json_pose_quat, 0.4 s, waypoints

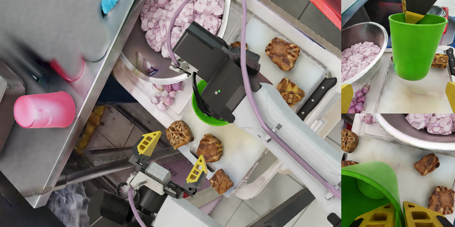R 356 32 201, 17 47 -87, 74 -64 -21, 7. L 261 176 214, 67 -66 -34, -74 -65 -19, 94. Camera 212 -288 960, 14 52 -85, -31 -79 -53
{"right": {"position": [0.356, 0.032, 0.201], "rotation": [0.191, -0.890, -0.376, -0.176], "gripper": 0.007}, "left": {"position": [0.261, 0.176, 0.214], "rotation": [0.162, 0.724, -0.385, 0.549], "gripper": 0.094}}

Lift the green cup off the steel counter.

{"right": {"position": [0.355, 0.037, 0.225], "rotation": [0.210, -0.871, -0.388, -0.215], "gripper": 0.000}, "left": {"position": [0.258, 0.165, 0.215], "rotation": [0.170, 0.672, -0.427, 0.580]}}
